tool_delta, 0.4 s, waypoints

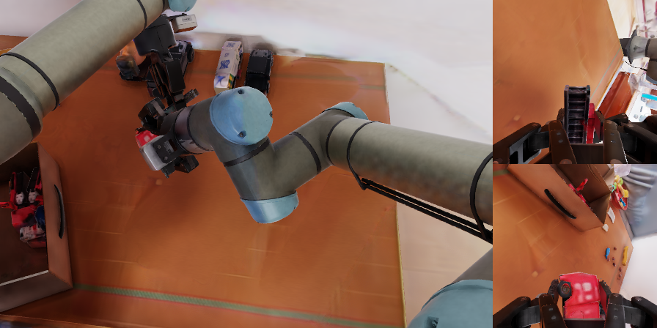R -214 651 459, -62 69 38, -44 -70 56, 54. L -169 643 531, 26 70 -66, 44 -70 -57, 41. Camera 856, -5 85 53, 100 5 0

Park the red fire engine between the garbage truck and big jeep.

R500500500500500500516 L500500500500500500459
